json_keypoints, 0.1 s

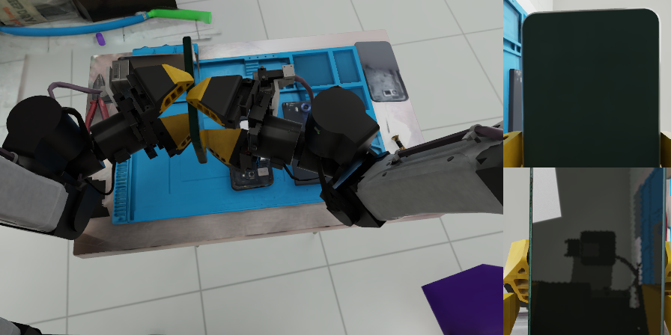R 315 109 143, 29 96 0, -1 0 -100, 93. L 346 131 138, 56 -83 -2, 2 0 100, 82. Camera 66 31 556, 40 2 -92, 3 -100 -1
{"right": {"points": [280.4, -6.2, 143.2, 316.1, 108.6, 199.3, 314.9, 108.6, 86.4]}, "left": {"points": [278.8, 229.9, 139.7, 347.1, 130.3, 189.1, 345.1, 130.8, 86.6]}}

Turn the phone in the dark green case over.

{"right": {"points": [278.8, -5.0, 142.9, 315.6, 110.1, 185.5, 314.0, 108.9, 96.1]}, "left": {"points": [278.8, 230.1, 139.8, 347.0, 130.8, 168.7, 345.7, 131.1, 107.1]}}
